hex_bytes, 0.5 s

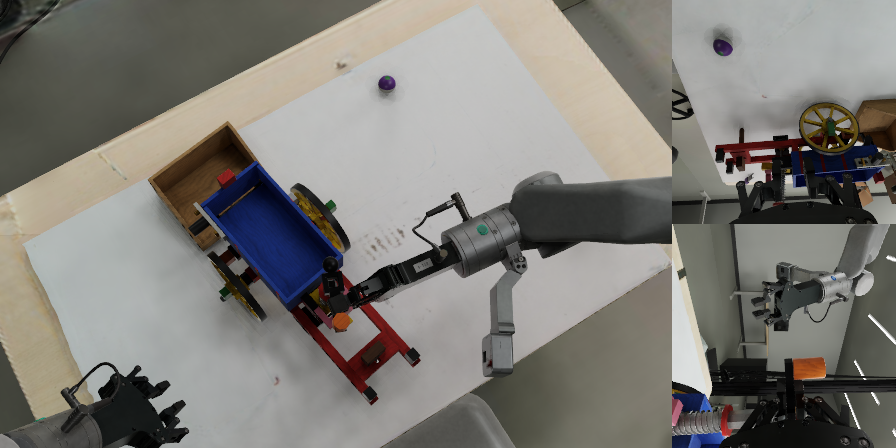R 5 804 172, -91 -1 -41, 5 -100 -7, 7. L -188 845 74, 38 86 33, -65 0 76, 21. Camera 1038, 0 95 31, 100 0 0

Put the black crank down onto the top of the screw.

7F87A27FF800800800FFF800800800800800800B74
